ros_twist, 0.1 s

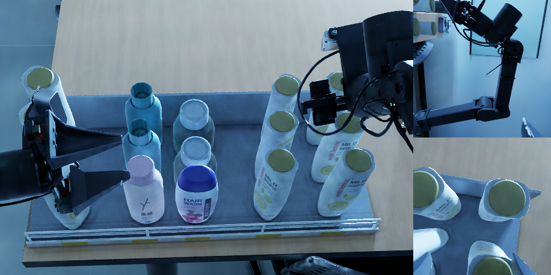R 466 -237 231, 53 8 -84, 19 -98 2, 61. L 306 84 328, 18 -98 1, 0 1 100, 84. Camera 5 1 872, 52 -4 -85, -1 -100 4

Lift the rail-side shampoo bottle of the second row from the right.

right_twist: {linear: {x: -0.110, y: 0.083, z: -0.001}, angular: {x: 0.03, y: 0.07, z: 0.26}}
right_gripper: {position: 0.062}
left_twist: {linear: {x: 0.000, y: 0.000, z: 0.000}, angular: {x: 0.00, y: 0.00, z: 0.00}}
left_gripper: {position: 0.085}
